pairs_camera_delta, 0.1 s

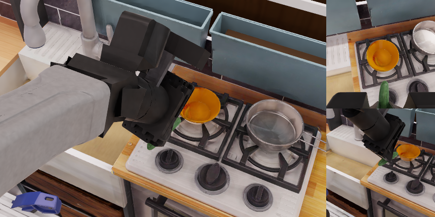R -4 40 645, 39 10 92, 78 49 -39, 15. Camera 613, 0 -60 -80

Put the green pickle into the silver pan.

position x=+35 y=-12 z=+2 rotation rx=+1.7 ry=+3.0 rz=+1.7 grip=-15
